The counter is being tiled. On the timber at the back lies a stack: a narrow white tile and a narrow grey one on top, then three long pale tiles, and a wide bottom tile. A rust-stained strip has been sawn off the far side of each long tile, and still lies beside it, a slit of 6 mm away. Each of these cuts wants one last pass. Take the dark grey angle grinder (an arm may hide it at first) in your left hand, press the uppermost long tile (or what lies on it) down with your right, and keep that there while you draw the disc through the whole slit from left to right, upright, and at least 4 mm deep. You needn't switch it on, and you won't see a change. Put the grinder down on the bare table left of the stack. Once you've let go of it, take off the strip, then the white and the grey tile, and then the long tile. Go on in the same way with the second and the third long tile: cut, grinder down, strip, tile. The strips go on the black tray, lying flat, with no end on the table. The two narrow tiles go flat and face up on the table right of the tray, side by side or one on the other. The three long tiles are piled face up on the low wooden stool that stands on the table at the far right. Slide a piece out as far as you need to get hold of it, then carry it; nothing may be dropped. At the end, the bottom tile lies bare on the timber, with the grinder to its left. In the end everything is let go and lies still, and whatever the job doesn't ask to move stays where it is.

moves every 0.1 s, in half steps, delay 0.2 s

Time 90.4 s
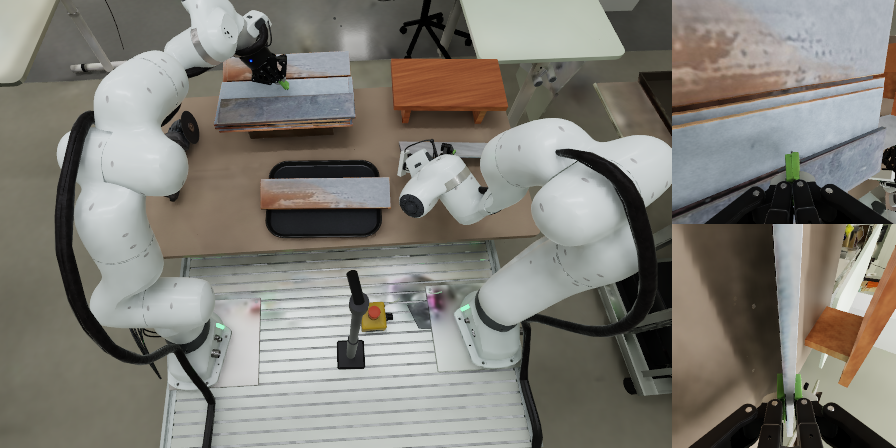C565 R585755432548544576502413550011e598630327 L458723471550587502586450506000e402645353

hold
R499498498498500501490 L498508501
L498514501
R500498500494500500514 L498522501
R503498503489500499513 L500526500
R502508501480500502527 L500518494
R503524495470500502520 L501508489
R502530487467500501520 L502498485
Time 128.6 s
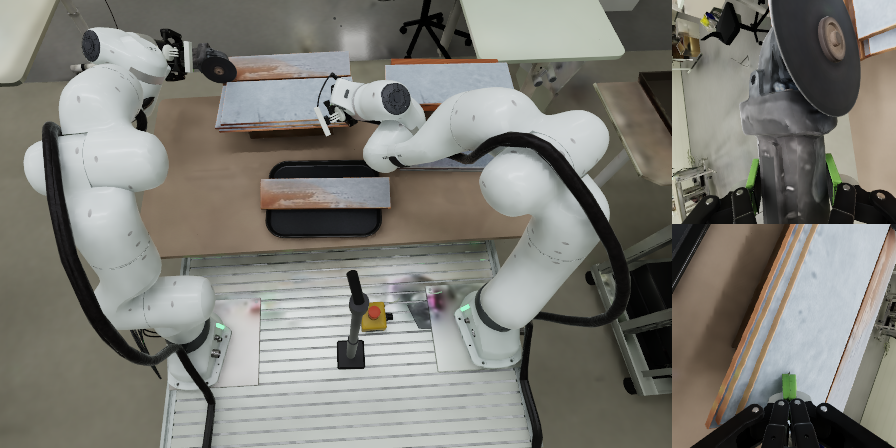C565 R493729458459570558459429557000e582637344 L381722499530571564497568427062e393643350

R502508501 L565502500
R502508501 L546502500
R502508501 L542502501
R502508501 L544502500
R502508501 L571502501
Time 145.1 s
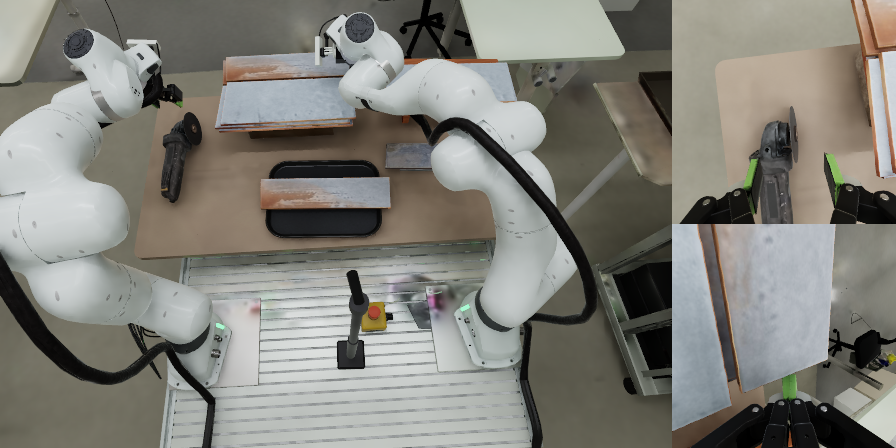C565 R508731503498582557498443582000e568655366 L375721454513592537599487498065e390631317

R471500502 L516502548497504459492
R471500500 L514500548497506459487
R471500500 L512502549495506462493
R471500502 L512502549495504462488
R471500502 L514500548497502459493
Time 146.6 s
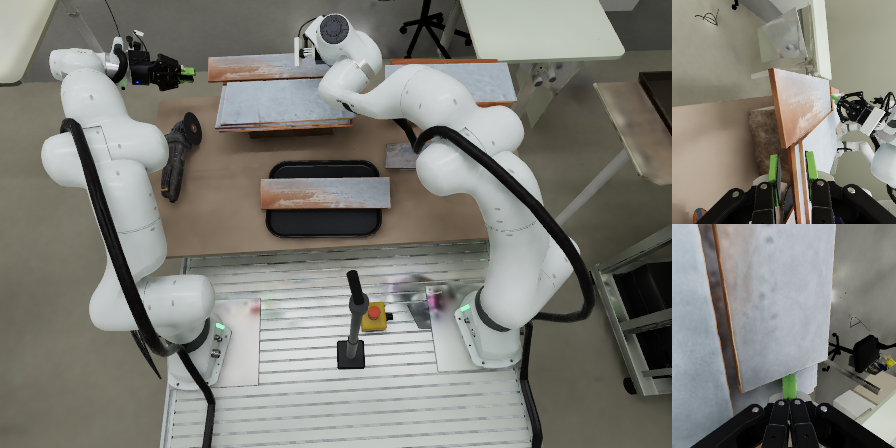C565 R494731502499582557498443582000e562662368 L385725485590536525538408497029e381664370

R502488501 L505512524497502476500
R506484500 L503510518499502482500
R508484500 L504506515498502486500
R508486500 L504508513498500486500
R508488500 L501508512498500486500
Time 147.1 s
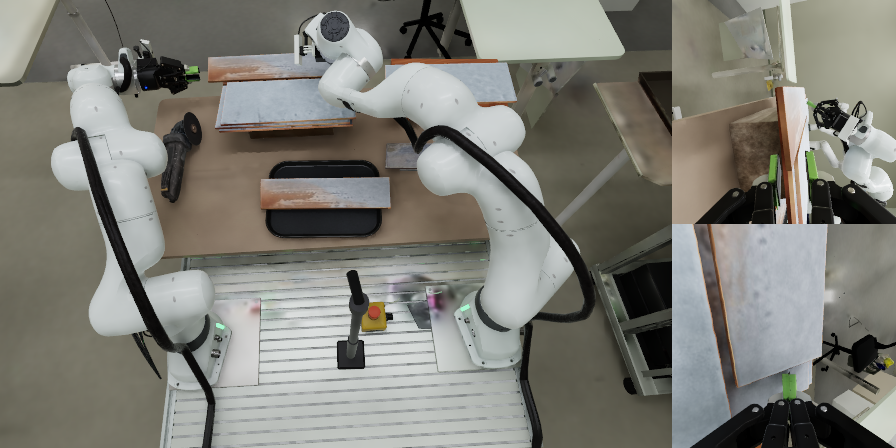C565 R495728502498582558498442582000e563661367 L387730492597512523513401499029e372680377

R508488500 L501508510498500486500
R508488500 L501508510499502488500
R508490498 L501508510499502490500
R504496499 L500504506
hold
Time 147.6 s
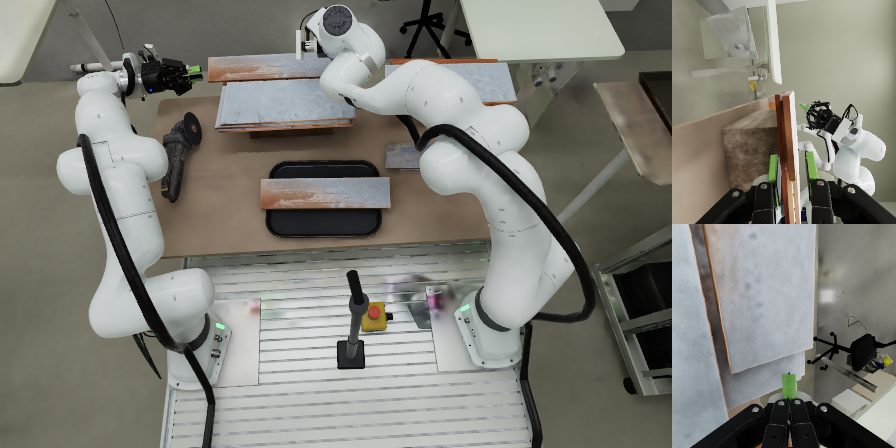C565 R496725502498582558498442582000e564659367 L387732494597502522502400500029e369688379

hold
hold
hold
hold
hold
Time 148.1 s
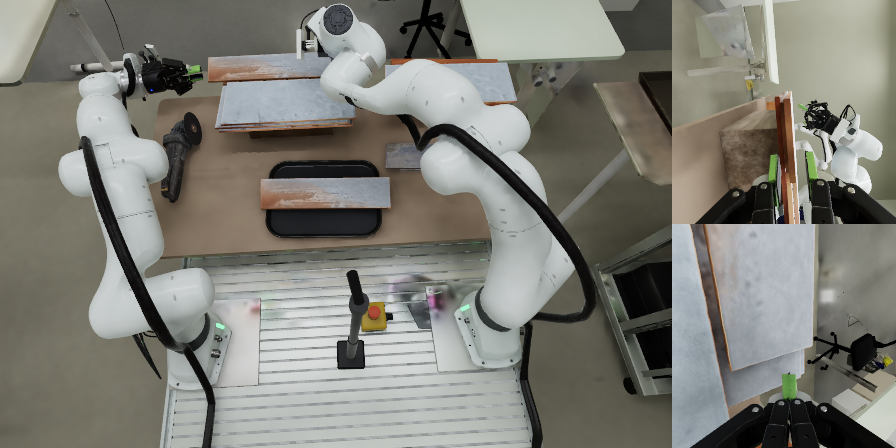C565 R496725502498582557498443582000e564659367 L387732495598500522500400500029e368691379

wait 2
R509498495 L511502503
R518496491500504500500 L523502506
R538488479502506499514 L536502511
R552482471506508498500 L539500512
R562482464506510498500 L538500510
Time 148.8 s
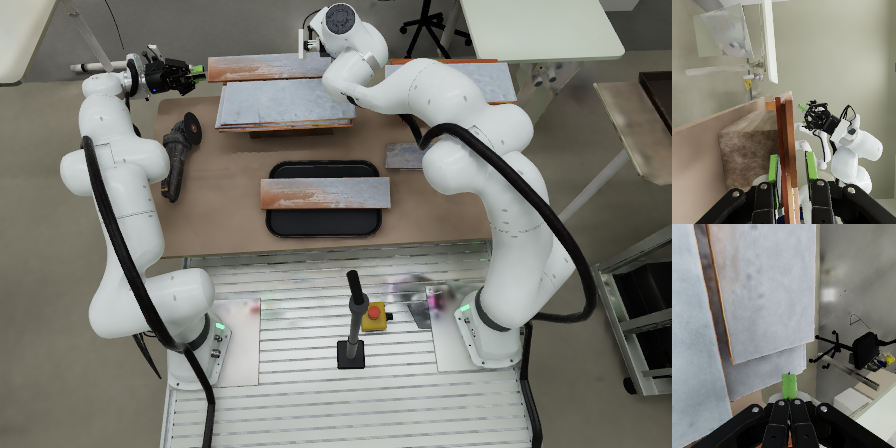C565 R499724501499582557499443582002e566657365 L390732496598500521500400500029e369690380

R564484463506512498495 L536502509
R563484466506510498494 L531502508500498500471
R561484464506510498500 L527500507500498500471
R562484462506510500506 L514498504500500500474
R562482464506510500500 L504500501501500502484
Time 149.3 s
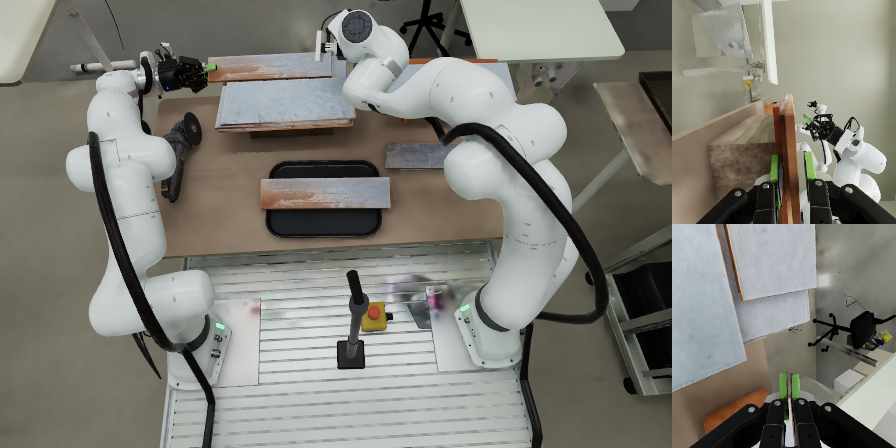C565 R513720494505580560505440580006e572647357 L399732498598500522500400500026e373688380

R562484464506510498500 L500500500501500502491
R562484464506510498505 L500500500501500502491
R560484462506510498505 L500500500501500502491
R562484464504510499500
R562482464504512499500 L498492501500500500491
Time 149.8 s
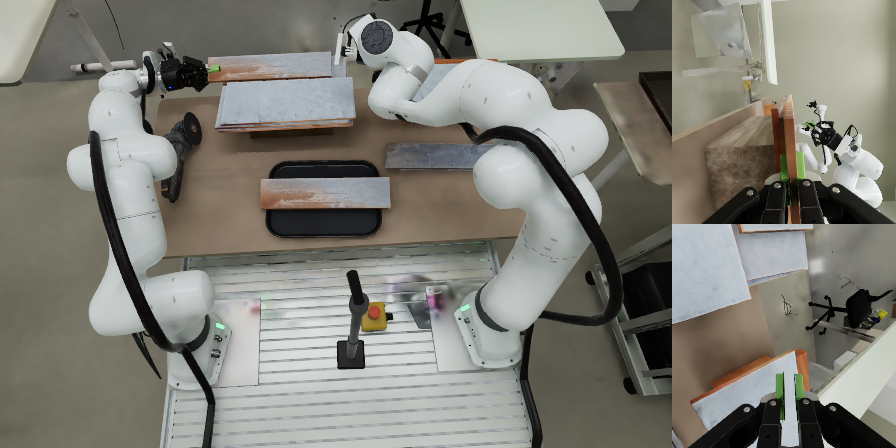C565 R530715484512577563512436576015e583637346 L401732498598500522499400500010e374688380

R562484464504510501500 L496482501501500498491
R560484462506510500500 L494474502501500496491
R564486463506510498507 L493462496502500493491
R562484464506510498507 L491454490502500491491
R561484464504510501506 L492450486502500491491
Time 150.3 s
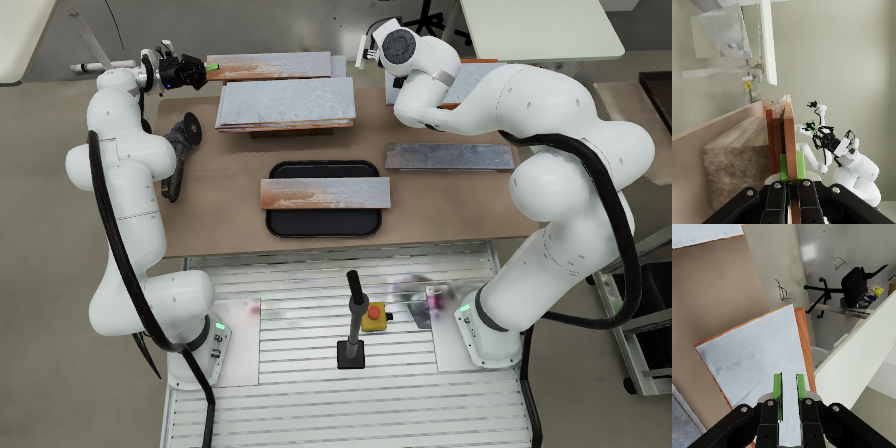C565 R546710476518574564519433572018e594632336 L400730498598499522499400500010e374686380

R561484464504510501500 L499454461500500492491
R561486464504510499500 L503466439500500494491
R553488466506508498500 L505474428
R533494478504506499500 L507480429
R514500490 L510488433
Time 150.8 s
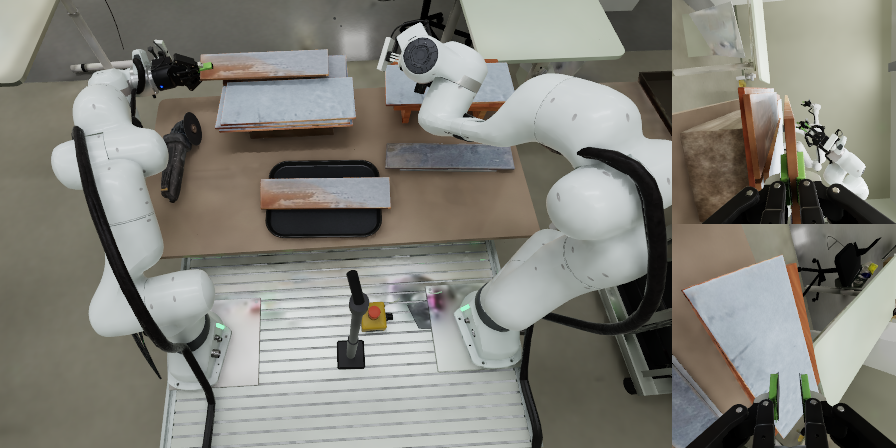C565 R562705467525572565525430567024e605630327 L399723490597497522497400499010e374675375

R505502496 L512492426
R505500496 L510488426
R503500497 L510488426
L512490426
L513492428
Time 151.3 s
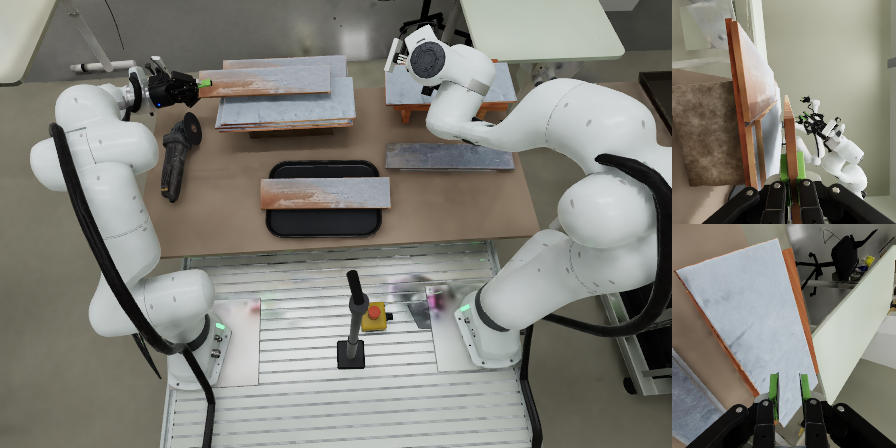C565 R565704465527571565526429566024e608630324 L400722474597497522497400499010e377662367

L511490428
L511490428
L510490426
L510488426
L508488427
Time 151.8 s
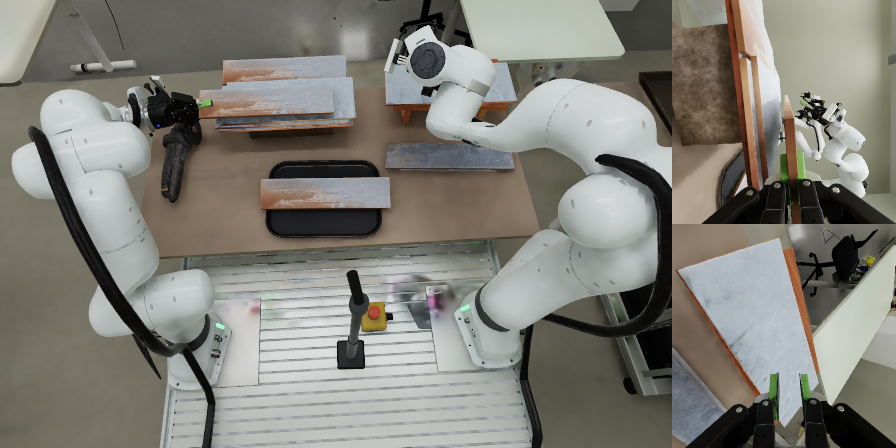C565 R565704465526571565526430566024e608630324 L403724453597497522497400499010e379651357

L508488427
L510490426
L511490428
L513490430
L515490429
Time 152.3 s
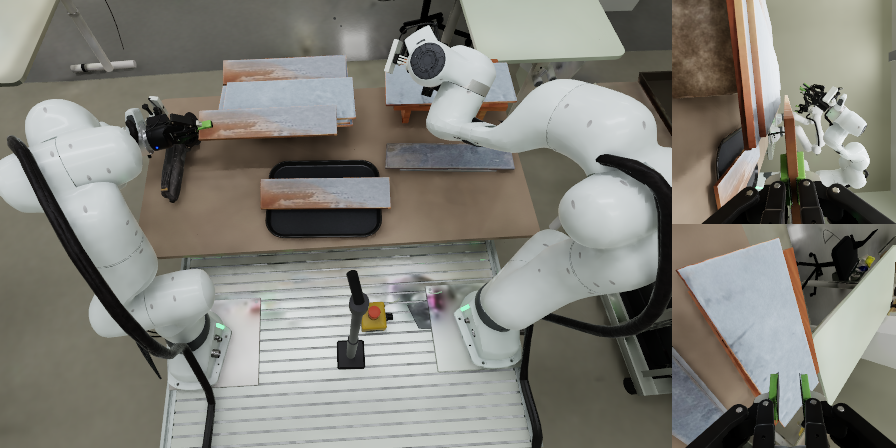C565 R565704465526571565526429566024e608630324 L405725437597497522497400499010e381644348

L517492435
L532492445501500502491
L550494457499502504491
L556494463500502506491
L559496467499500504491
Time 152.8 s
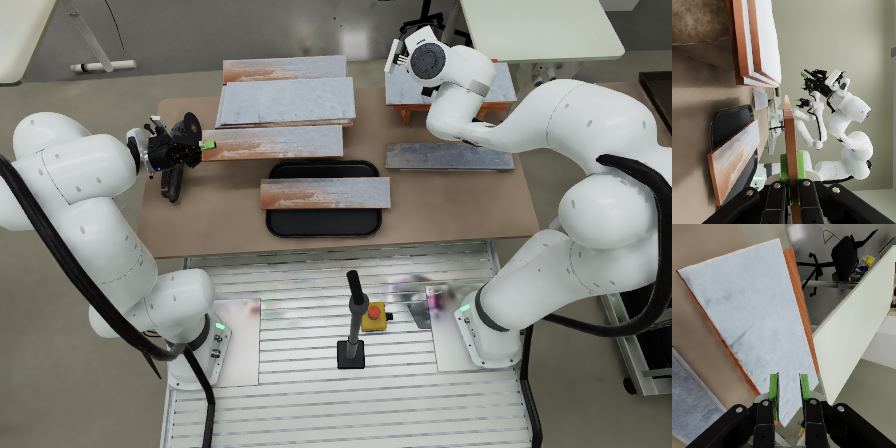C565 R565704465526571565526429566024e608630324 L409726420598497522498400499010e383638338

L556498472500500506491
L567496471500500506491
L570496474500502506491
L563496474500500506491
L563496474500500506491
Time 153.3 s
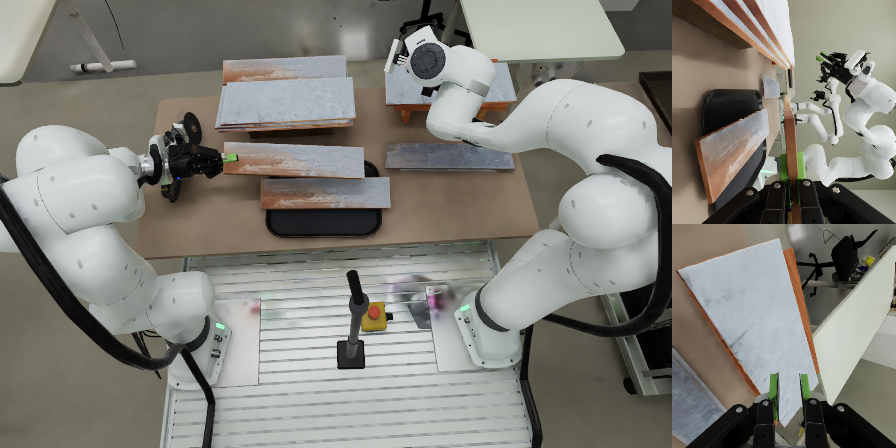C565 R565704465526571565526429566024e608630324 L427728409598508520508400500010e390632324

L565496473500498506491
L565498473500500506491
L558498477499500504491
L537492490
L518504497499498498491
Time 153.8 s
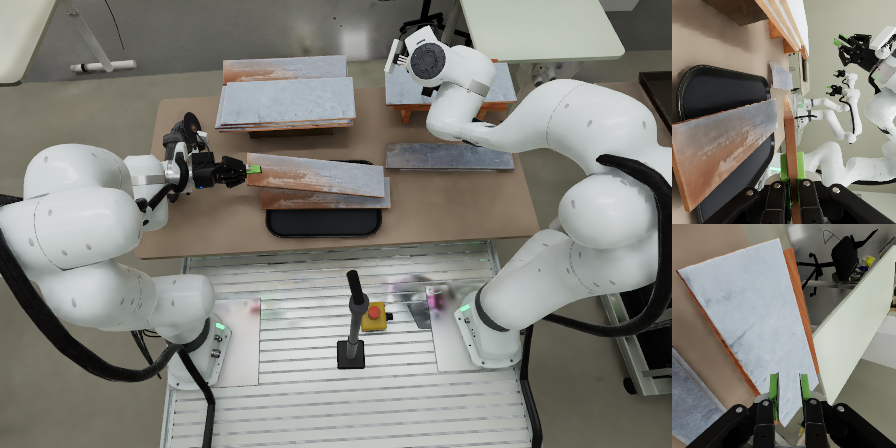C565 R565704465526571565526429566024e608630324 L442731402597517518517401500010e395630312

L510514499
L511520501
L511512503
L507504504501500498491
L507502504
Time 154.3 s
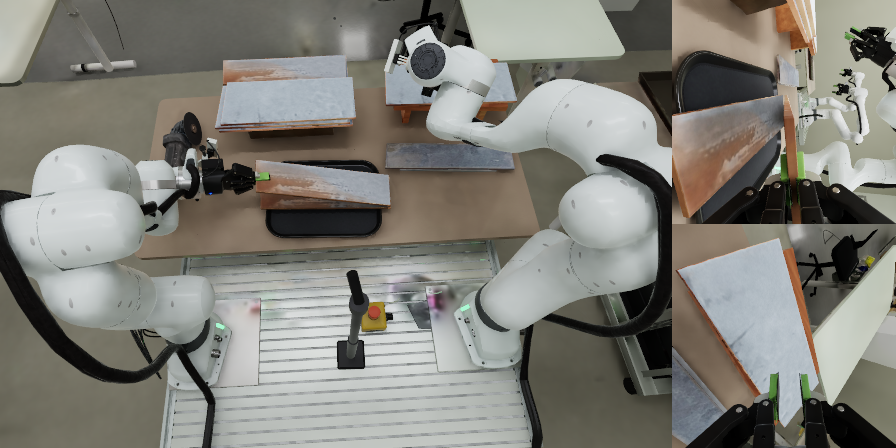C565 R565704465526571565526429566024e608630324 L447736400596520518520402501010e396630312

L509500504
L507500502
L505504503
L505508503
L505508503
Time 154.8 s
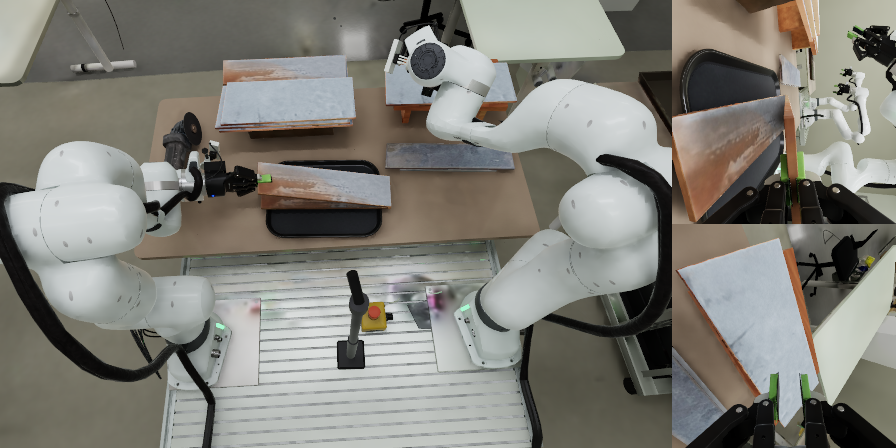C565 R565704465526571565526429566024e608630324 L448739399596519519520402500010e396630315

L503502503
L503496503
L503494503
L503494503
L503494503
L503496503
L502498501
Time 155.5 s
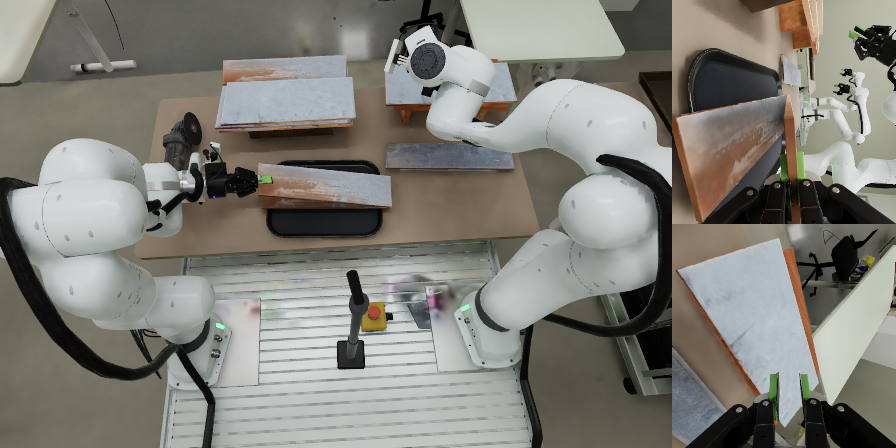C565 R565704465526571565526429566024e608630324 L448741400596519519519402500010e396631317

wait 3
L500498500
L502498499499500502491
L502498499500500506514
L502498499499500511514
L499518498500500521523
L499536496499500527515
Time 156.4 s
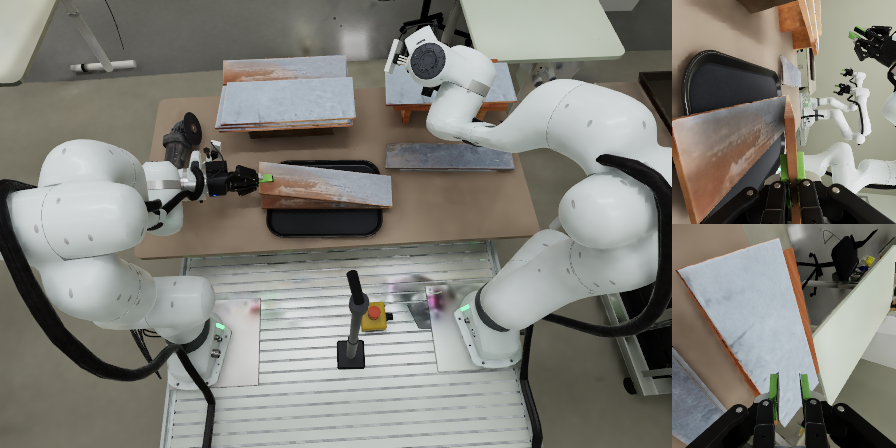C565 R565704465526571565526429566024e608630324 L449740400596521519521402500014e396630316

L495550497499500534511
L493552498500500535500
L491542498500500537508
L489532497500500537500
L484520496498500538506
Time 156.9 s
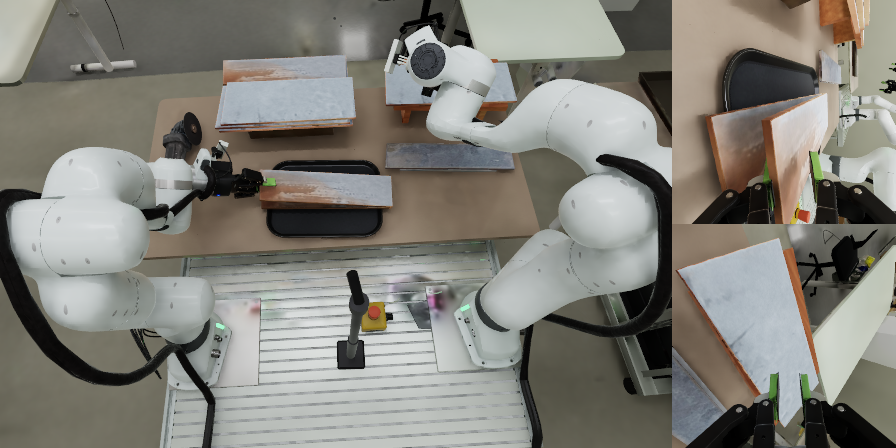C565 R565704465526571565526429566024e608630324 L448750400587545518546411501038e398630309

L482514497498500536500
L477506498499500527500
L470504498502500520500
L460494499500500515500
L458484499499500511500
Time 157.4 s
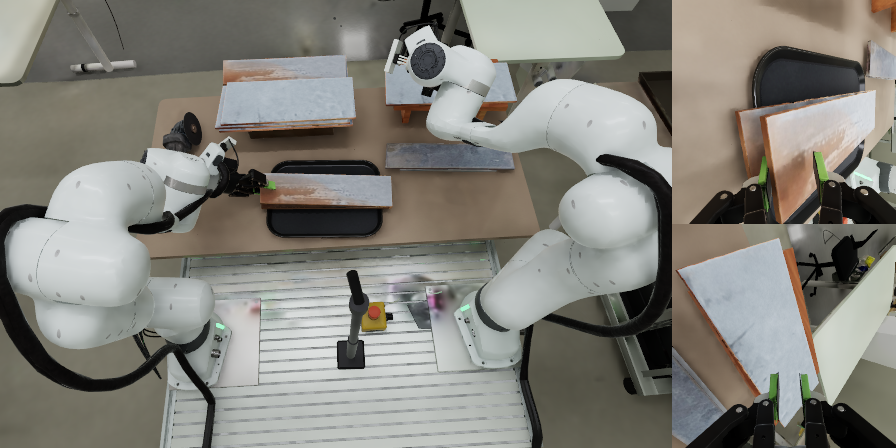C565 R565704465526571565526429566024e608630324 L445754400572567518568427501045e401630301

R496502493504500499500 L461458501
R494504485508500498500 L460446499
R493504481507502496500 L466448499
R489506474509502495500 L479450512499502504487
R485506469513502494500 L487452527497502505487
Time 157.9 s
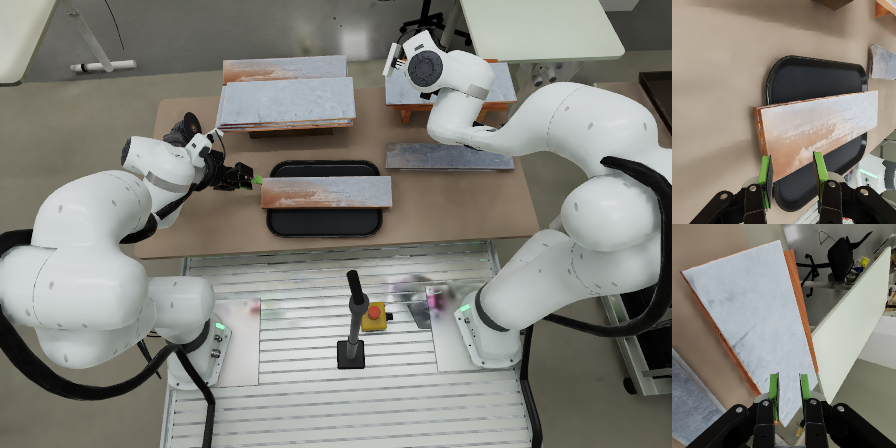C565 R564705463527569568525427564024e609630323 L436744401568571518572431501045e401631291

R483510463515502494500 L491446534497502505489
R486508465515502494500 L491452536495502505482
R481508464517502493500 L495456541496500507483
R480512460517502493500 L499452546496502507483
R481512454518502491500 L500456550496502507480
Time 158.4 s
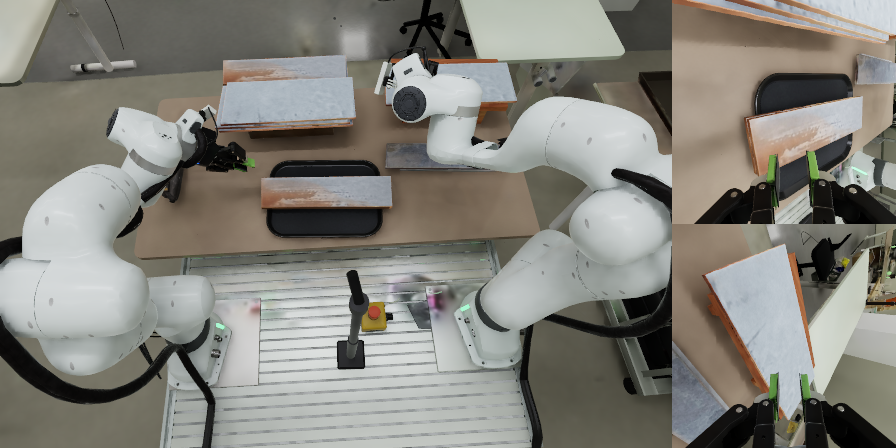C565 R560707455531559575522419555024e610629319 L434730408566574516574433501027e401632289

R478510452520502490500 L501462554496502507489
R483508461517502493500 L500478544498500507490
R476510465515502494500 L505492546497500505500
R467510466517502493500 L508500556497500505500
R447520461518502491500 L515504575498502507500
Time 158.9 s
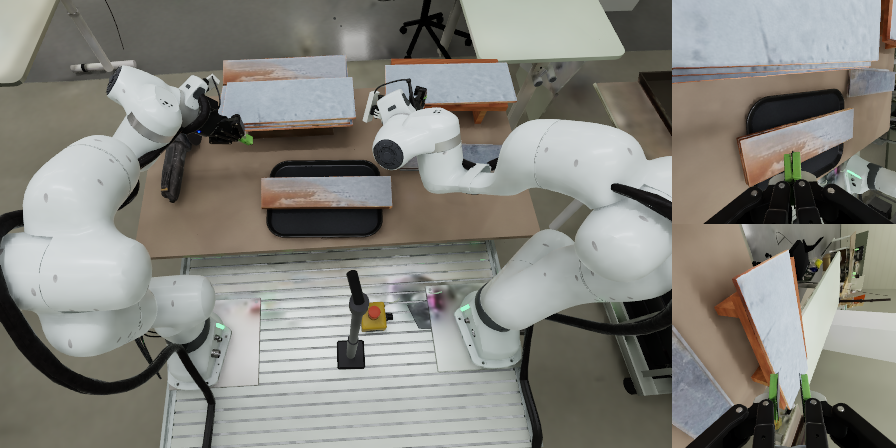C565 R554710444535545582517411542024e608629316 L436720420563577513577436503003e401630299

R441522469517504493500 L517510574498502507490
R439518484515504494500 L515512568498500507497
R436518487513502494500 L516510570498500507497
R434522486513502494500 L516510572498502507500
R435520485513502494500 L516510572498502507500
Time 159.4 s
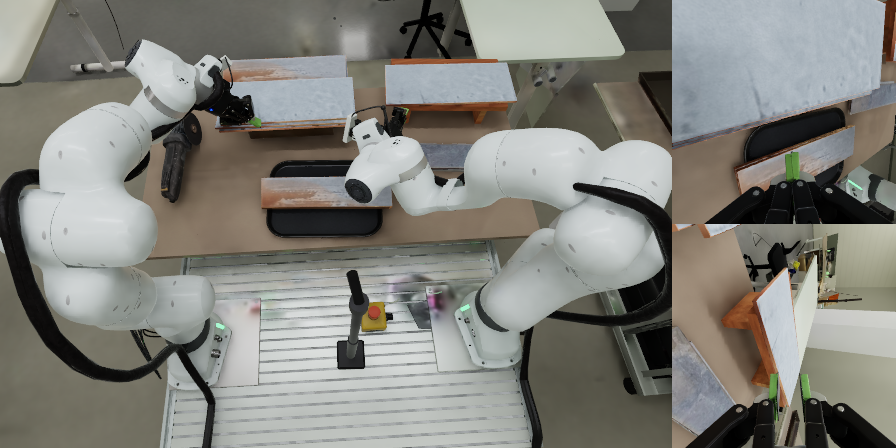C565 R540715436538531587512405528024e598630321 L441721436560579511579439503000e400631316

R433520484513502494500 L516510570498500507500
R435520483513502494500 L516508570498500507500
R435520485513502494500 L516510570
R434522486513502494500 L514510573497502505500
R433520484513502494500 L516510570497502505500
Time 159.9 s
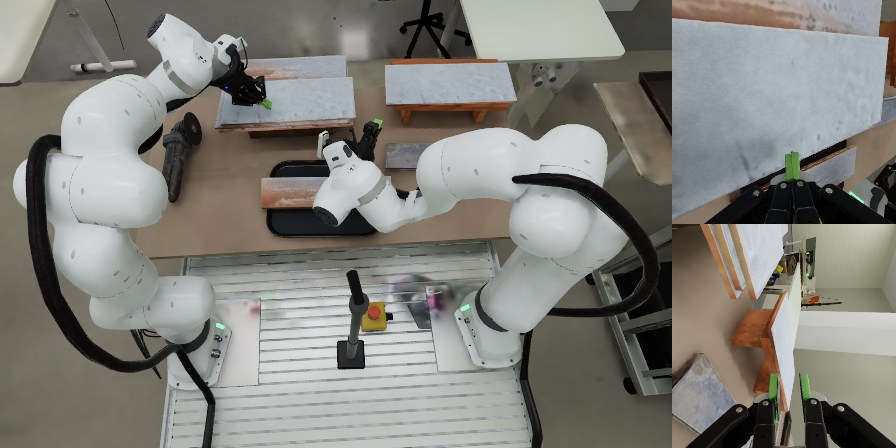C565 R523720431540518590507402517024e581634330 L447723454557582508582443504000e400635334

R435520483513504494500 L516508572498502507500
R435522483513504494500 L516510572498502507500
R433522484511502495500 L516510570498502507500
R432518488510502497500 L516510572498500507500
R433512492508502498500 L516510572498500507500
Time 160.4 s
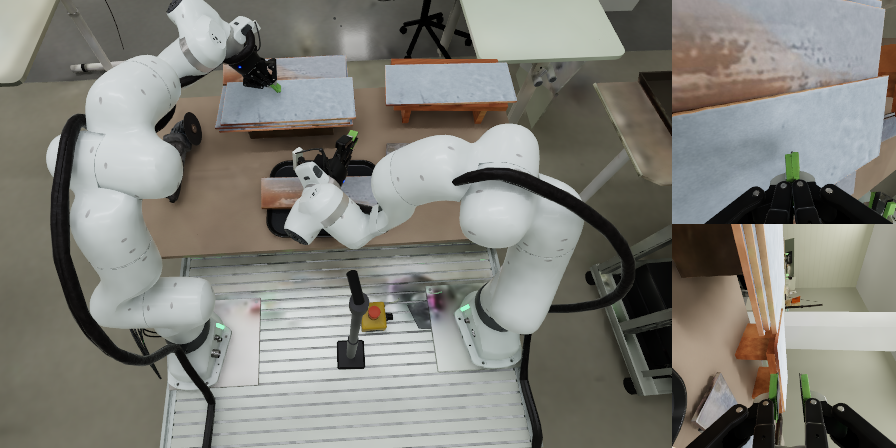C565 R508725427541507591502400506024e565641337 L452725470554584505584445504000e400643350

R432512496505502496500 L516508572497502505500
R431512499 L511508559
R430508501 L505506546499500504500
R429504506 L505504538500500506500
R429508506 L503502524
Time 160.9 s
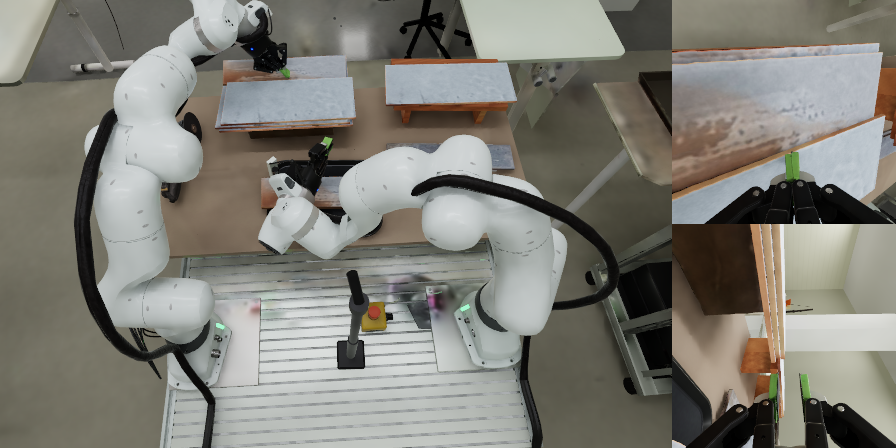C565 R490729425541500591500400500024e551653340 L458727486552585503585448505000e402658367

R431508505 L496506514
R439506505 L490504503
R459504503 L492500502
R468506503 L494504502
R471506502 L494504502
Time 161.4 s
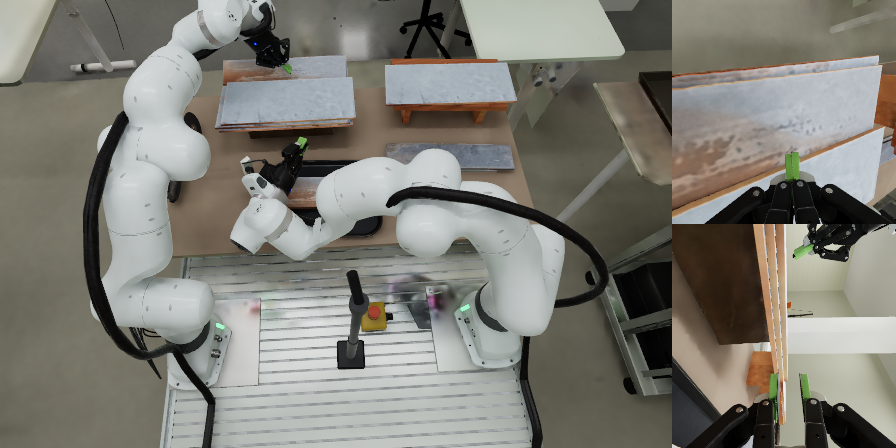C565 R471730426541500591500400500024e540665341 L459727491551586502586449505000e404664371

R471504502 L497502503
R478504502
R482504503
R486504502
R488504501
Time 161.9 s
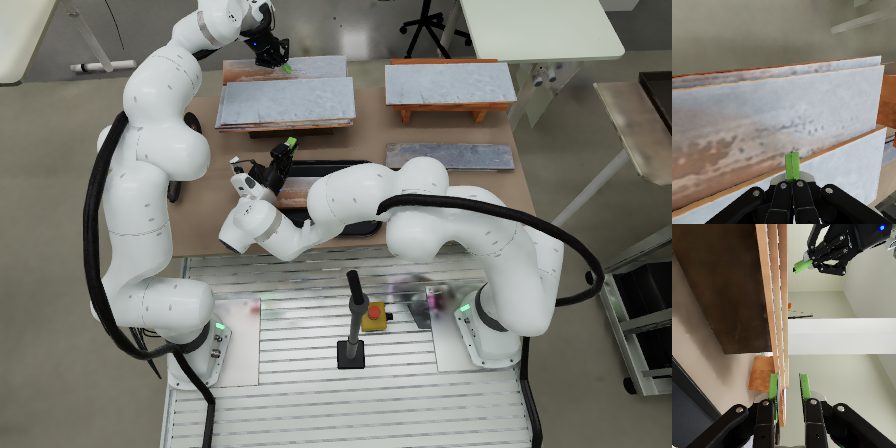C565 R465730426541500591500400500024e536670341 L458727491550587502586450505000e404664371

R488504501
R490504503
R494504502
R494504502
R496502501
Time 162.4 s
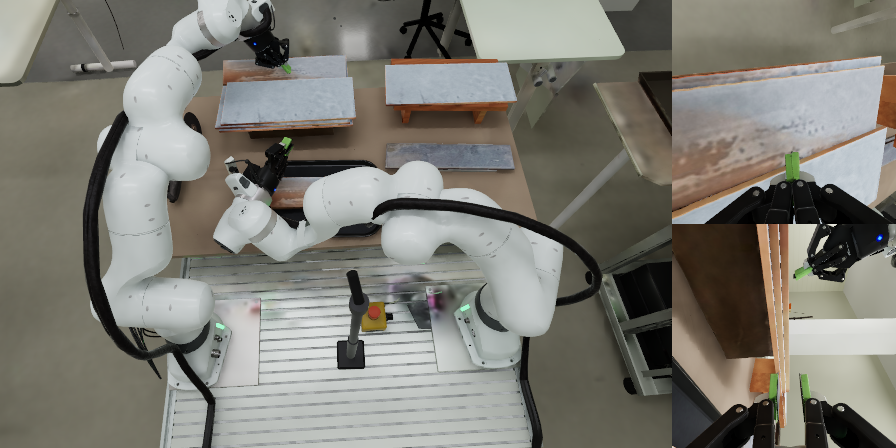C565 R461731426542500591500400500024e534674341 L458727491550587502587450505000e404664371

hold
R502504501
R502504501
R502504501
hold
hold
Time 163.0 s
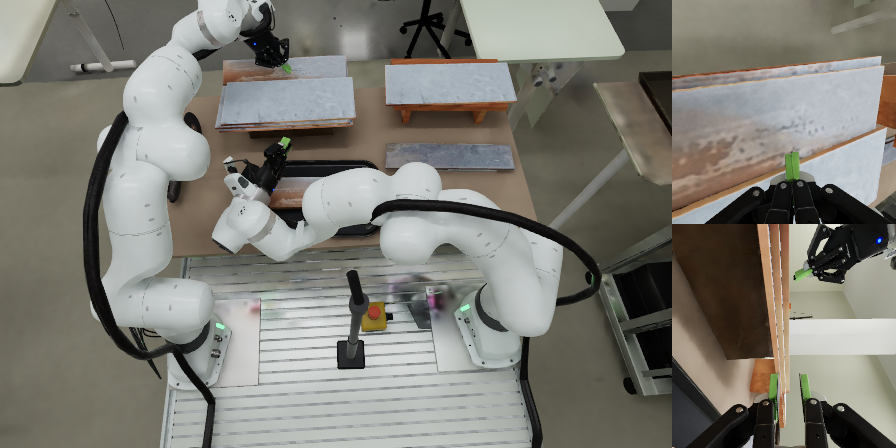C565 R460731426542500591500400500024e534675341 L458727491550587502587450505000e404664371

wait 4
L500502500
L500504500
L500516500
L502528499
L503526497
L504516493
L502502487
L499500484
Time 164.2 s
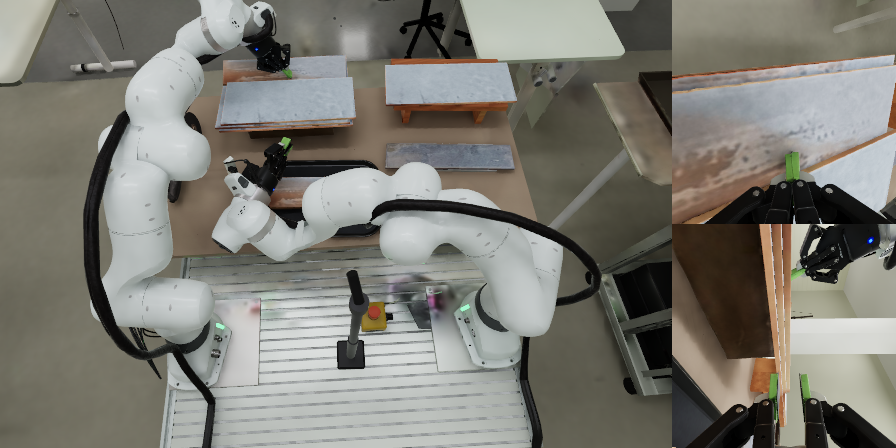C565 R461731427542500591500400500024e534675341 L459732491550587502587450505000e404664371

L499500484
L499502484
L502502479
L503502472
L502502470
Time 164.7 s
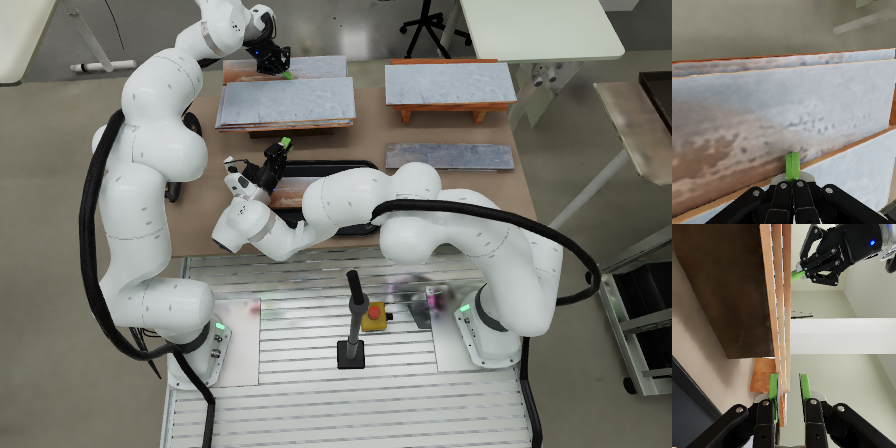C565 R461731427542500591500400500024e534675341 L459732488549587503587450505000e404660368

L503502472
L502502470
L503502468
L503502468
L501504468
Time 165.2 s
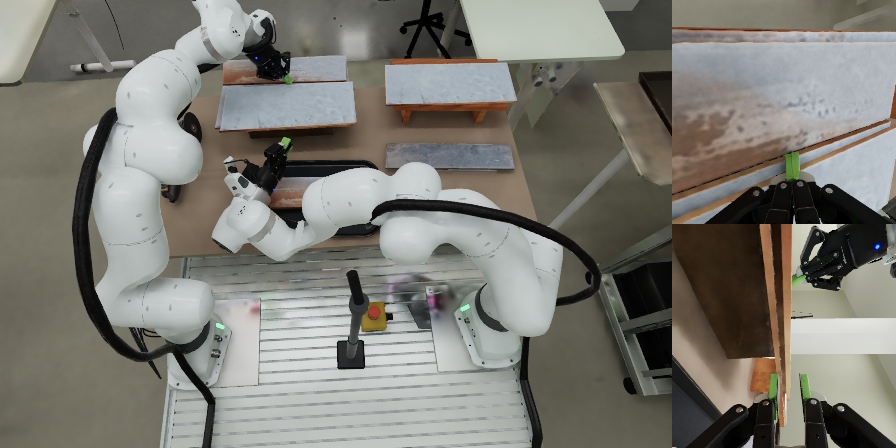C565 R461731427542500591500400500024e534675341 L459732483549587503587450505000e403656364

L502502479
L501502481
L503502481
L502504477
L503502474
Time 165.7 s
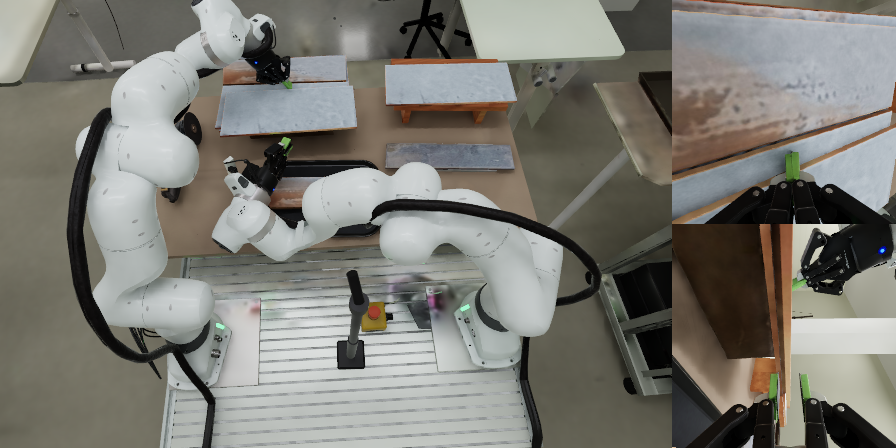C565 R461731427542500591500400500024e534675341 L459732479549587503587450505000e403652361

L502502477
L503502481
L502502485
L501502487
L501502487
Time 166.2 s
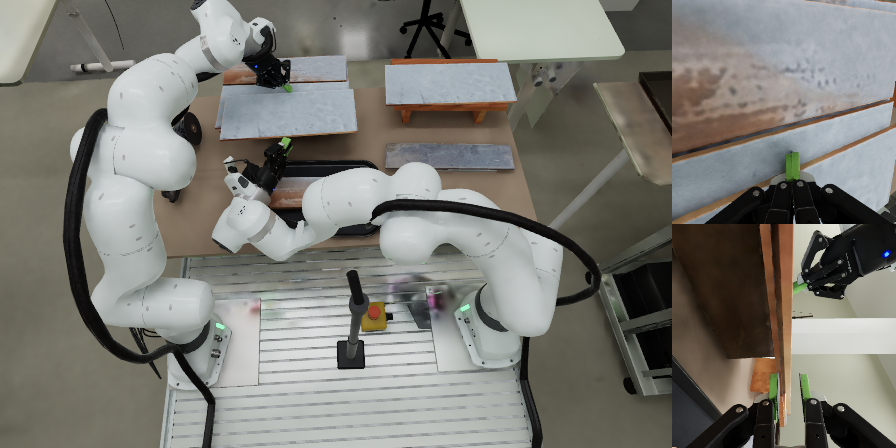C565 R461731427542500591500400500024e534675341 L459732476549587503587450505000e403650358

L501502489
L502504491
L502502491
L502502491
L502502491
L501502496
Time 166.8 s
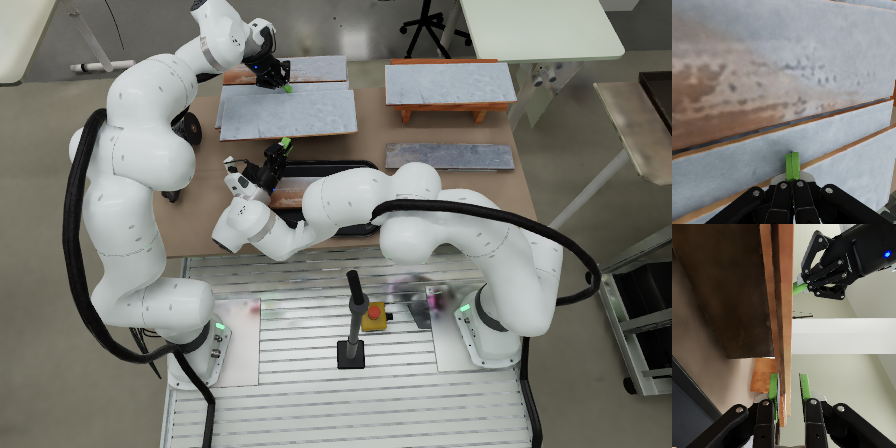C565 R461731427542500591500400500024e534675341 L459732475550587503587450505000e403649358

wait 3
R503500503 L500498500
R506502507 L500496500
R508504521 L500476506
R507504533 L498456515
R501502541 L487444514504500505514
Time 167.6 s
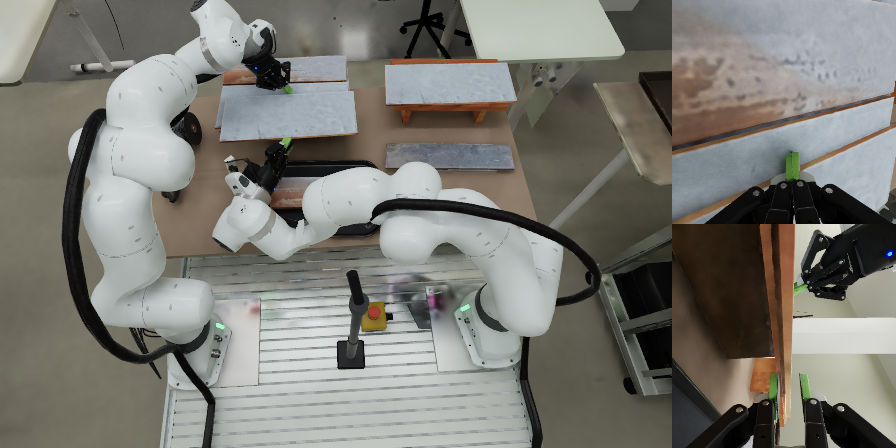C565 R461731428543500591499400500024e534675341 L459732474550587502586450505000e403649357

R497500540 L473452508505500511500
R494500529501498502476 L455472488507498519509
R496500524501498502476 L442484477511498526500
R499500513500498500478 L437492470515500529506
R500500506500500500488 L439492469514500527508
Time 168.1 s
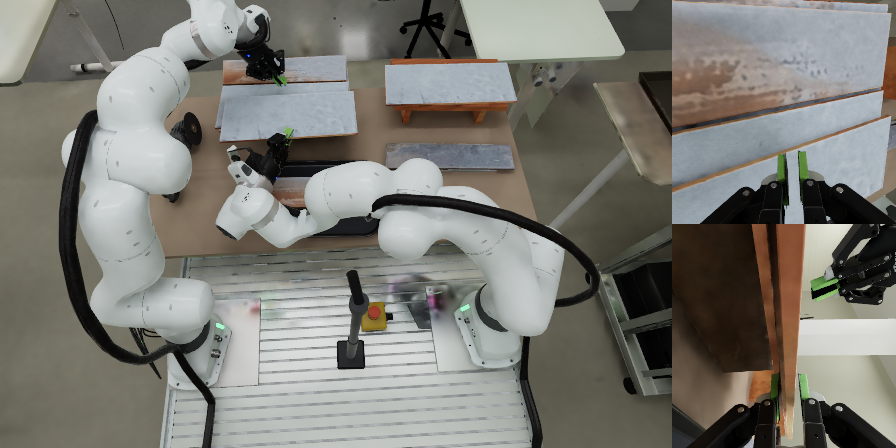C565 R462731436542500591500400500017e534677344 L453722473542591504591458502013e403646353

R499500502500500500492 L438492472512500528514
R499500502500500500492 L434490473514498527508
R499500502500500500492 L438488472514498527515
L439490469514500527508
R498494501 L438490472514500527514
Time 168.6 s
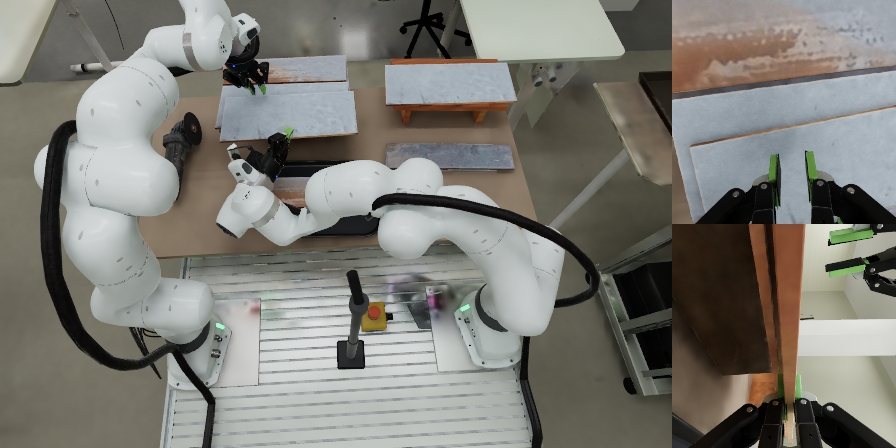C565 R462731437542500591500400500010e534677345 L438721464520597512598480498029e402638340

R500486500 L438490472514500527508
R504470499 L437490470514500527516
R510456497 L438488472513500525511
R530454498 L439486474513500525516
R551462498 L438486472514500527511
